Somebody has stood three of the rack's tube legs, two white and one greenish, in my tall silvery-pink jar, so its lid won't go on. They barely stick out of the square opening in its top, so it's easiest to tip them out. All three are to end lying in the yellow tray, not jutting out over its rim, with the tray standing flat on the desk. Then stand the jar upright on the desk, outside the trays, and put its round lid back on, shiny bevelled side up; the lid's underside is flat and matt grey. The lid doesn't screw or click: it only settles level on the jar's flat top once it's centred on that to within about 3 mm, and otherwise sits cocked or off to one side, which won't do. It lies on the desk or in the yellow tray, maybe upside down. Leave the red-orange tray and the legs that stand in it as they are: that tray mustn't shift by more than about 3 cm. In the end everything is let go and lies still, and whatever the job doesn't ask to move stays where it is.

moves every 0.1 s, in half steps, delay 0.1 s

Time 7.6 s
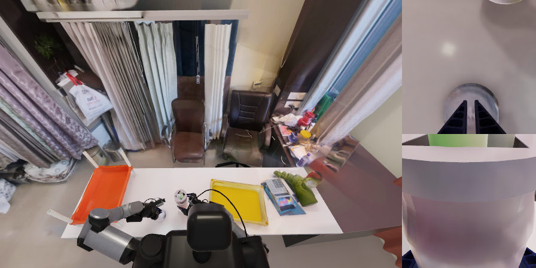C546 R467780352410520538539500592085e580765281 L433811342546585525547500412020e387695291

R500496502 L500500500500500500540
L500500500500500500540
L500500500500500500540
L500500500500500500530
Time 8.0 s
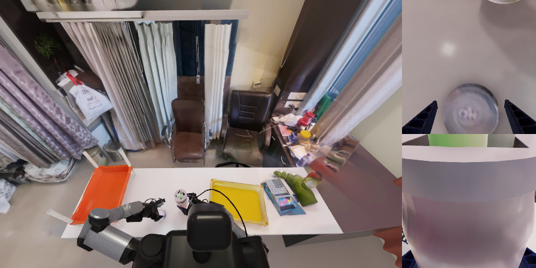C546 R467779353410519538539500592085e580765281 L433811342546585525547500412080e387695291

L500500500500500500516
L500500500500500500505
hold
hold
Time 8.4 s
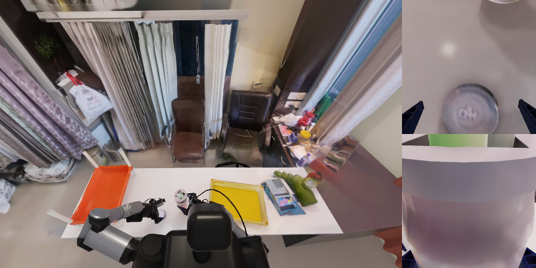C546 R467779353410519538539500592085e580765281 L433811342546585525547500412102e387694292

hold
L492504495495496508500
L485508493491494515500
L489534491491498517500
L489558493493498515500
L490558495495500510500
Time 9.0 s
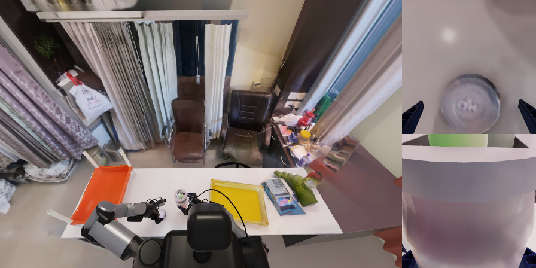C546 R467779353410519538539500592085e580765281 L431816341537590522551500414102e391692299

L496548500
L500534500
L500524500
L500512502
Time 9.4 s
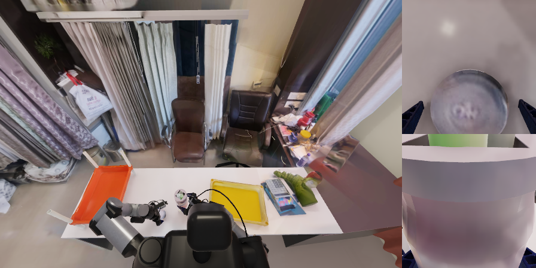C546 R467779353410519538539500592085e580765281 L430825340534592520551500414102e394697305

L502506502
hold
hold
hold
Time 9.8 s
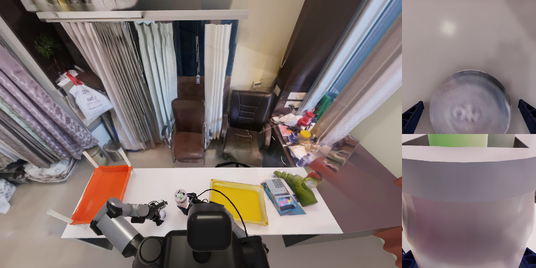C546 R467779353410519538539500592085e580765281 L430826341534592520551500414102e394699305

hold
L500500500500500500460
L500500500500500500460
L500500500500500500460
L500500500500500500460
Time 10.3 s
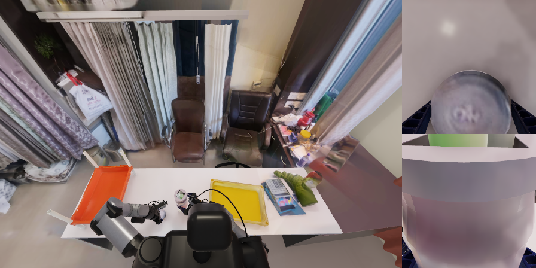C546 R467779353410519538539500592085e580765281 L430826341534592520551500414082e394699305

L500500500500500500460
L500500500500500500460
L500480500
L500462500
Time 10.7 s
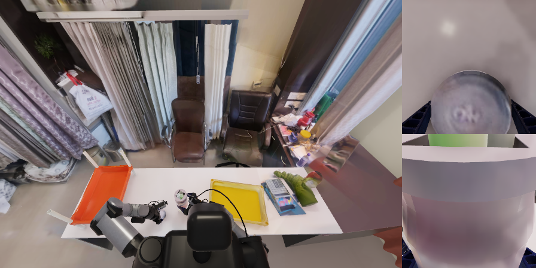C546 R467779353410519538539500592085e580765281 L430825341534592520551500414082e394697305

L500444498
L500432496
L502444498
L502462500
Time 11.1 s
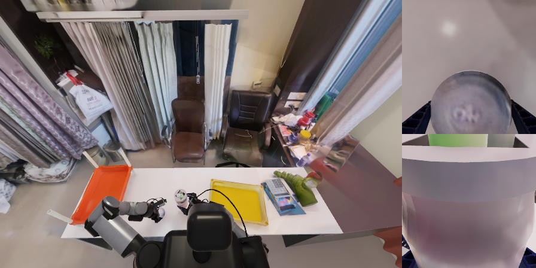C546 R467779353410519538539500592085e580765281 L430814341534592520551500414082e394688303

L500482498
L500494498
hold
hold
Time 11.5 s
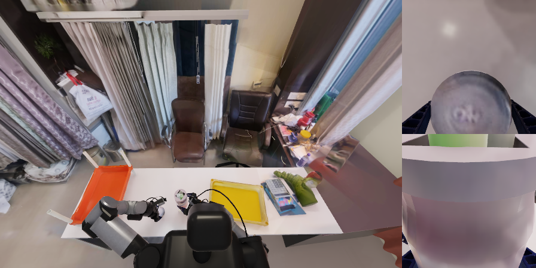C546 R467779353410519538539500592085e580765281 L430811341534592520551500414082e394685302

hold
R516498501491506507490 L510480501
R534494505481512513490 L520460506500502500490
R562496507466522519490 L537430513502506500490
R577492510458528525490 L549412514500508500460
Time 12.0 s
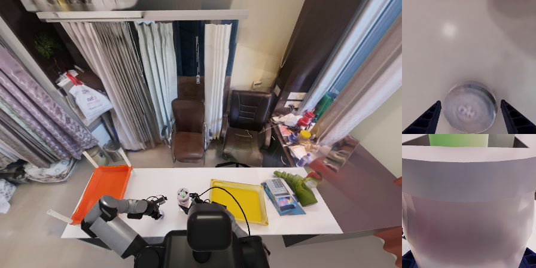C546 R472778354411517542544512589085e582765277 L433805342534592520551500414056e396680301

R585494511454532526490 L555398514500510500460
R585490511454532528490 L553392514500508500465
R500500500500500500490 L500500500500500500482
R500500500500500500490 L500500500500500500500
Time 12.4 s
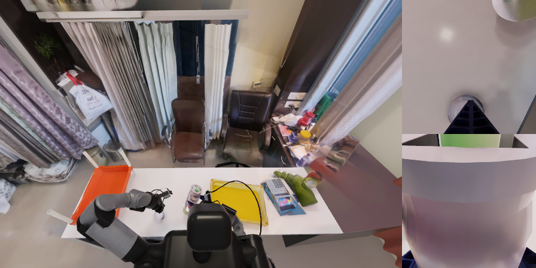C546 R487776356417516554555542572085e584765264 L442787345535592519546500411000e400667298

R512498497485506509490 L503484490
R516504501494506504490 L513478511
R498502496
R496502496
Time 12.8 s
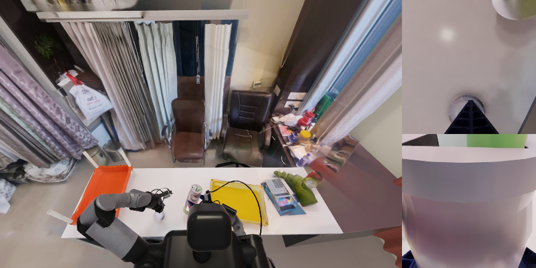C546 R488775356418515555556544570085e584765264 L442786344535592518547500411000e400667298

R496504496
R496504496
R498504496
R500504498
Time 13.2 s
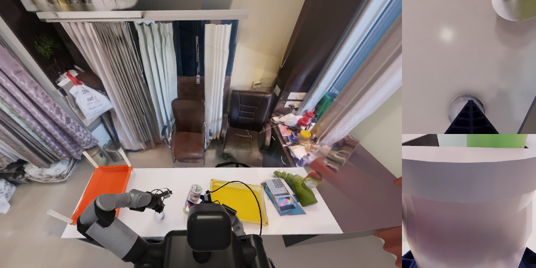C546 R487776356418515555555545570085e584765264 L442786344535592518547500411000e400667298

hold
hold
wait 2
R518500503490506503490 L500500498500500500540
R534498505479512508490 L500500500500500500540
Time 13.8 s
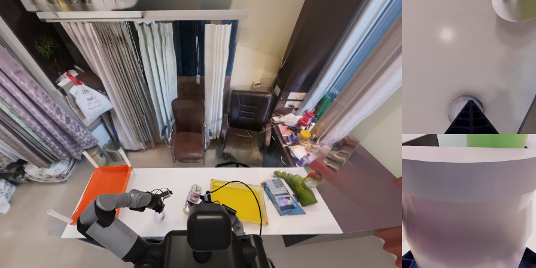C546 R488776356418516555555547569085e584765263 L442786344535592518547499411005e400667298

R559494513467522515490 L500500502500500500540
R577494514458528519490 L500500502500500500540
R589496515454532520490 L500500502500500500540
R589496515452534520490 L500500502500500500540
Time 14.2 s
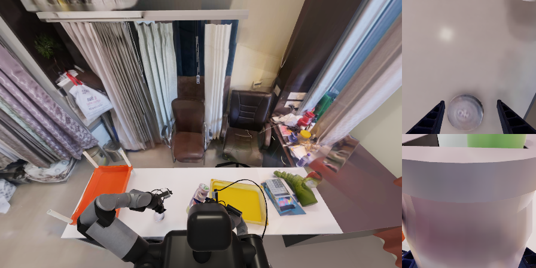C546 R500776358425523562558569543085e582765256 L442786344535592517547499411065e400667298

R591502511452534520490 L500500500500500500530
R594506507452534520490e519490485 L500500500500500500516
R598518504452534520490e533486489 L484522495500490502505
R600524500454532518490 L471544490500480502500
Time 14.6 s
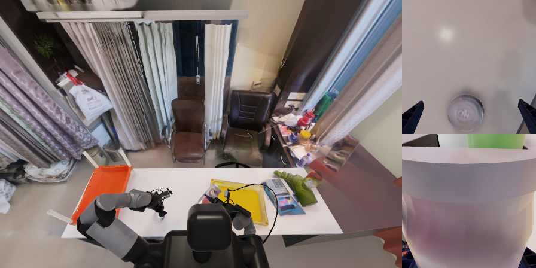C546 R519778359437537568550587499085e582763252 L442787344535592518548500412102e401668299

R603534494452532520490 L448578474496468504500
R605538494452532520490 L434600469496460504500
R603542492450530522490 L436616469496462504500
R601540494452530524490 L448622476496468504500
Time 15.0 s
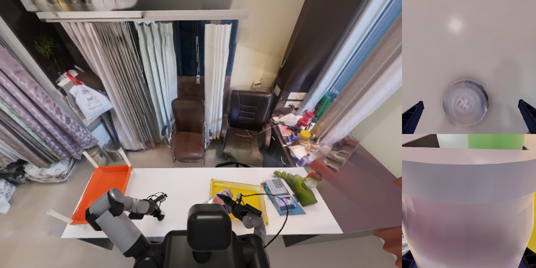C546 R540785357445552565530585457085e587761251 L431804341528593525567500426102e403674307

R572528502463518531490 L473604488498484502500
R546520506473508536490 L492584495
R531516510479504538490 L502554502
R527514512481502541490 L500534500
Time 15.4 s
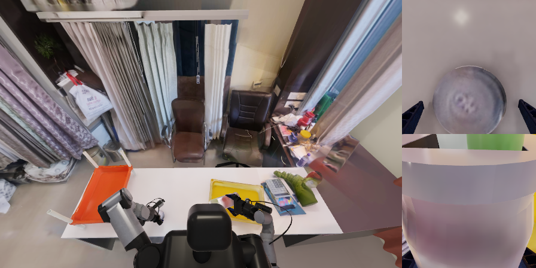C546 R552791357438554557505575434085e592760255 L427823339524593527575500434102e404690315

R519510510485502533490 L500516502
R517506507490502521490 L500506500
R508502503495500512490
R506498502
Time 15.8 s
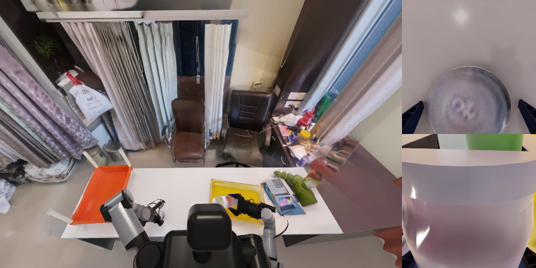C546 R555793358428545553489568427085e594760260 L427827338524593527575500434102e404694316

R502496502
R502496502
R481492492
R461488483500500498490
